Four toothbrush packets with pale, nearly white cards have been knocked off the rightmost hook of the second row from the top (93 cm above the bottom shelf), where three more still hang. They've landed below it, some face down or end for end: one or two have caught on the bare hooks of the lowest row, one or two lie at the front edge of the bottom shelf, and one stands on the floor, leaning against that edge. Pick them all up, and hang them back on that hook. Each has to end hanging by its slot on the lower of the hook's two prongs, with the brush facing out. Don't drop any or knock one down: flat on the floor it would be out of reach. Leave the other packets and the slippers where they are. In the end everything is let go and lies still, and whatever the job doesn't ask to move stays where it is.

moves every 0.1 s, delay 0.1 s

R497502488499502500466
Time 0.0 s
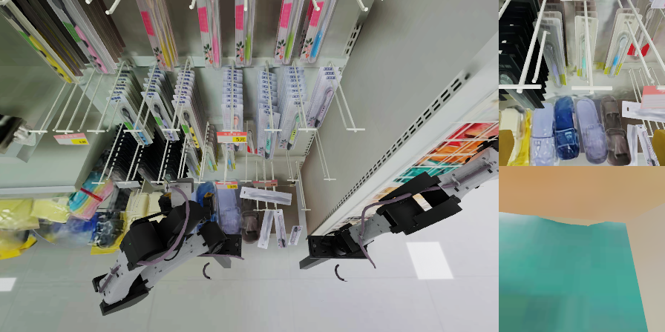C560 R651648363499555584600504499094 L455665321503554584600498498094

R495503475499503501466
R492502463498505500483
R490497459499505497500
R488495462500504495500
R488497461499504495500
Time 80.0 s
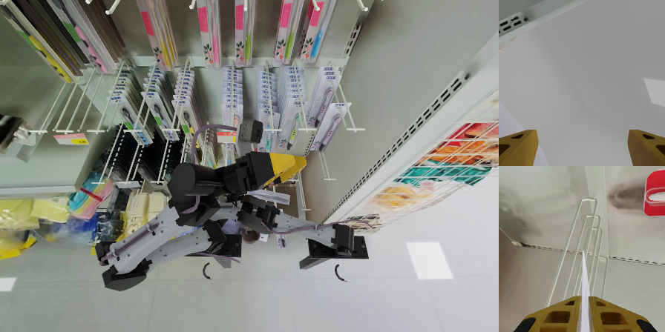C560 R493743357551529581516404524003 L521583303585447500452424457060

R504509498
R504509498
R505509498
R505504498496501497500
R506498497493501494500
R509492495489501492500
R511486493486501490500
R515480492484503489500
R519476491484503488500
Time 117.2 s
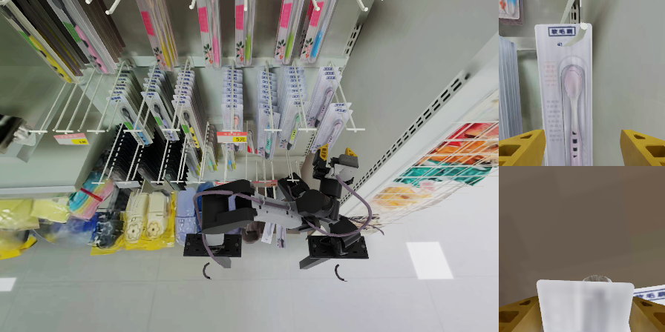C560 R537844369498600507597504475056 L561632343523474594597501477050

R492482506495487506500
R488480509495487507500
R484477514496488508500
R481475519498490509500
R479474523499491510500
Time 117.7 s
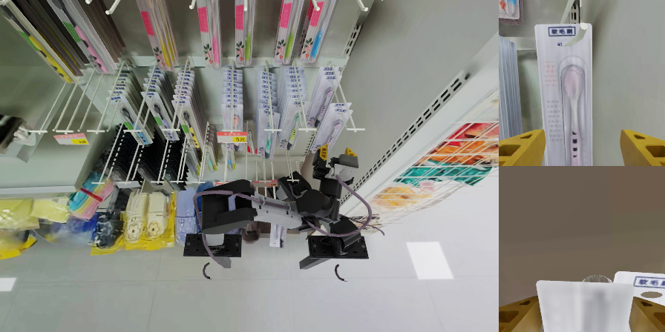C560 R541844364499600498599501490056 L561632343523474594597501477050

R477471527500494510500
R475468531500496510500
R473464535501498510500
R470461542502499511500
R468462548504500511500
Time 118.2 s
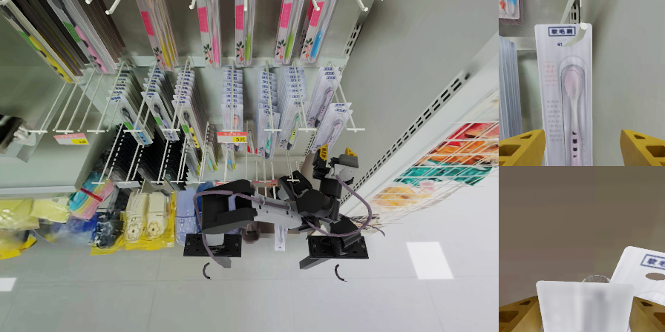C560 R544843357500599489600500496056 L561632343523474594597501477050

R466465551506500512500
R467468550507500511500
R468469548507500511500
R468469547507500510500
R469470547507500510500
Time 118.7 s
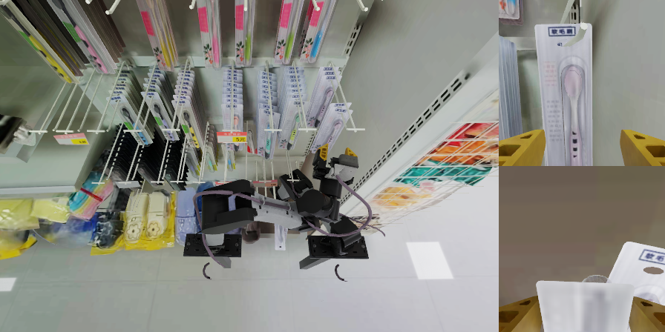C560 R543842358498599487600502496056 L561632343523474594597501477050

R471471545507500509500
R477477538506500507500
R484484526505500505500
R491492515503500503500
R497498505
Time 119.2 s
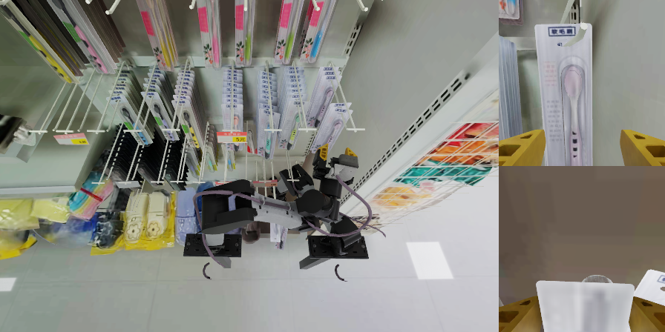C560 R536835369490599492599510496056 L561632343523474594597501477050

hold
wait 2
R501498495496500500500 L497498495502502502510
R502495490491500500500 L493497489505505505510
R502491481487500502500 L488495482510508509505
R501488477485500504500 L487492476514510513500
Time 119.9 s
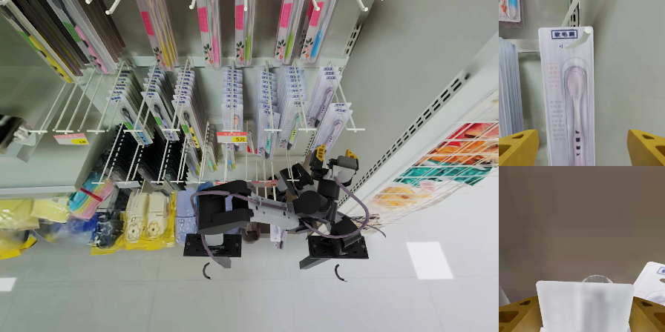C560 R537833367490598486599509496056 L559631342525473593597503474059

R500486468485500505500 L488492475516510514500
R498486463486500506500 L489492475518510515500
R498487467489500505500 L493495480515508513500
R500490461490500504500 L494496481515507512500
R501491457491500504500 L494497480515507511500
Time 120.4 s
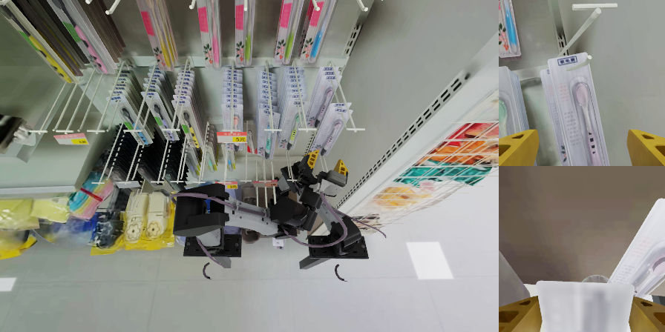C560 R538829355486594469599513493056 L552628333541463583591521465059

R501492457492501504500 L493498481515507511500
R499494469495500503500 L497498486512505508500
R497493474496500502500 L498498488510505506500
R496493477 L499501489509504507500
R497493478 L498502489509504506500
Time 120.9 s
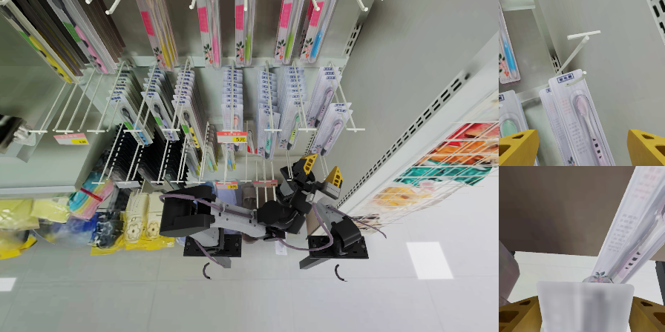C560 R540827343482591462598515491056 L549626328550456575586534463059

R498494478 L499502490508503506500
R499495479497501500500 L501504492507503506500
R499496482 L500503493506502505500
R499496485 L500503494505502504500
R498496486 L501505494505502504500
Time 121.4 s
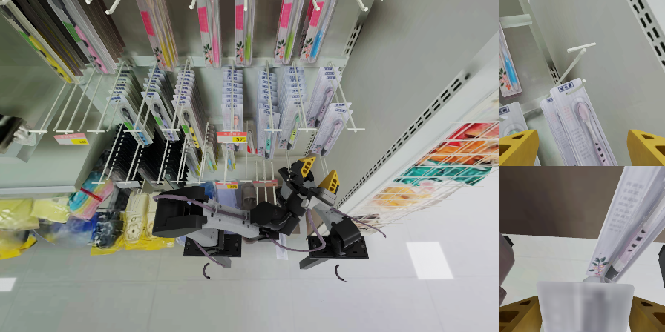C560 R541826337481590461598516491056 L547625325554452569584540462059

R498495485 L501505494505502504500
R498496485498500500500 L501505495504502504500
R499496488 L500504496503501503500
R498497491 L501504497502501503500
R498498493 L503506498502500503500
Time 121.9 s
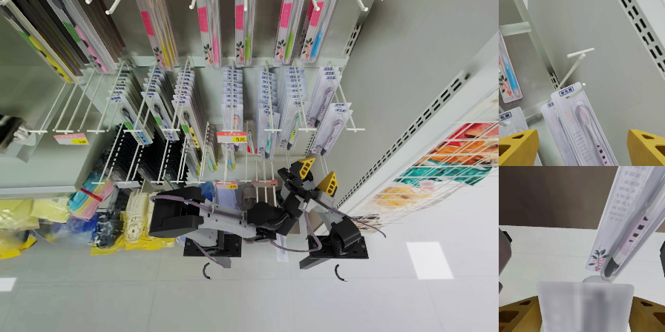C560 R541825334481590460598516491056 L546625324556451567582543462059

R498498493 L503506498502500503500
R498498493 L503507498501500503500
R498498493 L503506499
R498498494 L502504500
R499499497 L502503500
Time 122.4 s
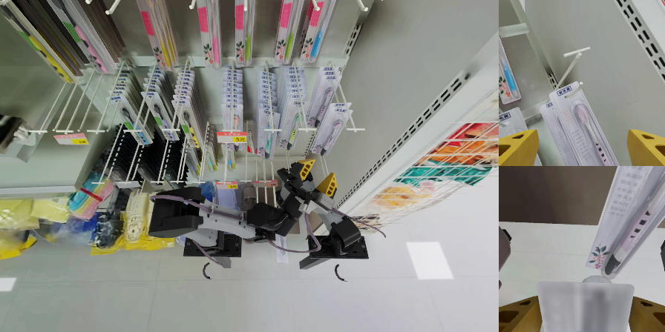C560 R540825333481589459598516491056 L546625324557451566581545463059

L502503500
L502502500
hold
hold
hold
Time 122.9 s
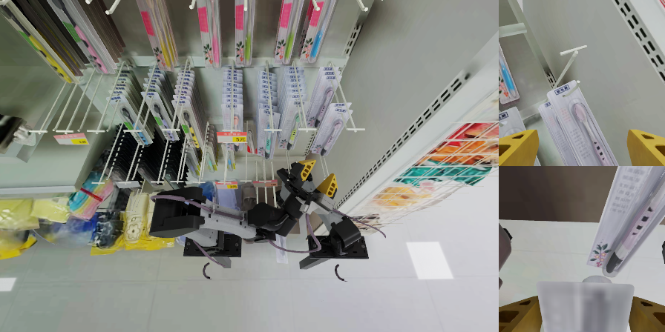C560 R540824332481589459598516490056 L547626324557452566581546463059

R503496485 L495499494505502502500
R505493471499500501500 L491498487510504504500
R507491463497500500500 L487496484513505505500
R509491459496500500500 L483490479517507505500
R509490461497501500500 L482491475520508506500
R507488467 L482493471523508507500
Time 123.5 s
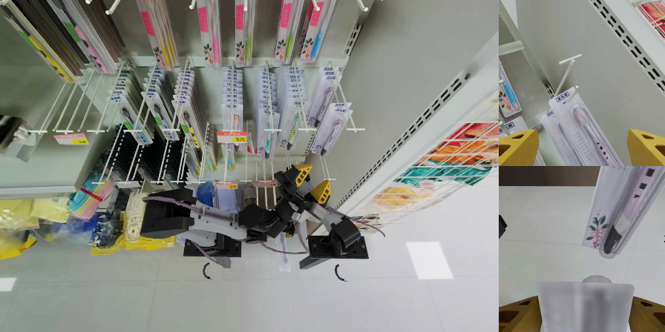C560 R542822322480589460598518492056 L543627319564448556575556465059

R506489471 L482494469524508507500
R505490476 L483497468525508507500
R505492478 L483497468526507506500
R505492480 L484499468526507506500
R506492480498501500500 L484500468526507506500
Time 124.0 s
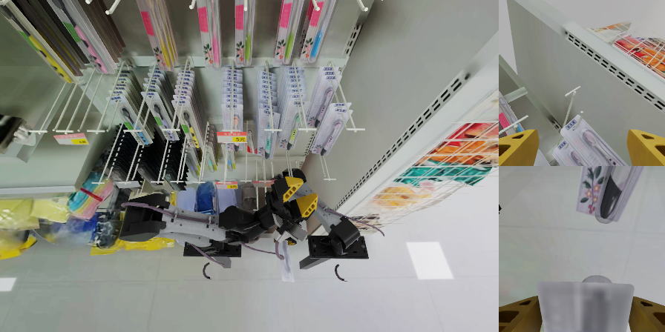C560 R544817312479589460598519491056 L536627308575442533566571476059

R506491479 L483501467526507504500
R507491479 L483501467526507503500
R508489476498500499500 L484504468527507503500
R509487473 L483504468527507502500
R511481468499500500500 L482503468526507500500
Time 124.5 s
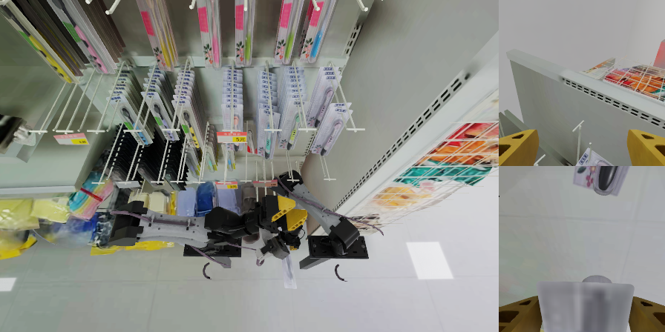C560 R545814305478589461598521492056 L529628296581441505559581495059

R514477463 L483504471524505500500
R514480467497501498500 L488504479519503500500
R515479467495501498500 L488503482517503498500
R512476469496501499500 L488504482516504499500
R512475468496501499500 L489505483515503500500
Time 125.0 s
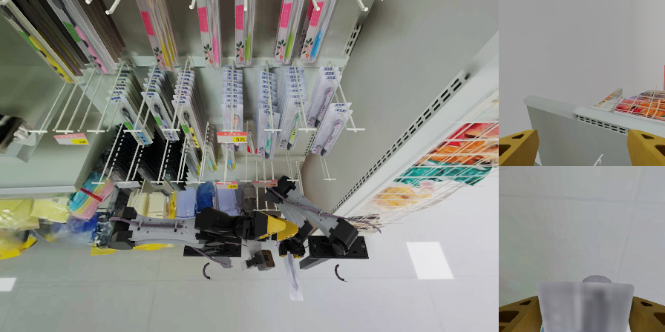C560 R547805294476589462597524495056 L523630285580443482559580512059

R512473466494500499500 L487504484516503499500
R511472466493499499500 L486503484516503498500
R503478468490497499500 L486502485515503497500
R496486471489496498500 L487500487513503497500
R479491482489495500500 L491498493509501497500
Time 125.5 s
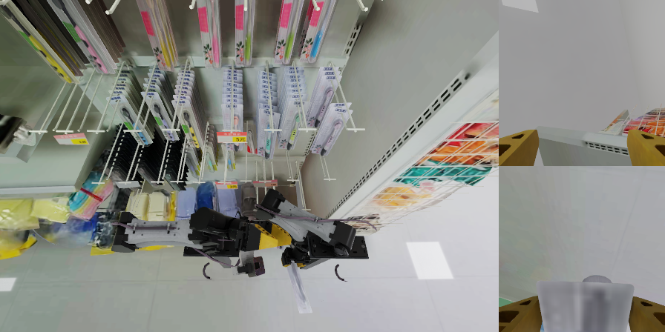C560 R548795282476586456596528502056 L519633278579450465559577523059

R469492489489494500500 L494496497505499497500
R468495496492496502500 L496495501502498498500
R468485502496496505500 L497494503
R479475502497496503500 L497493503
R483469503497495502500 L497493503
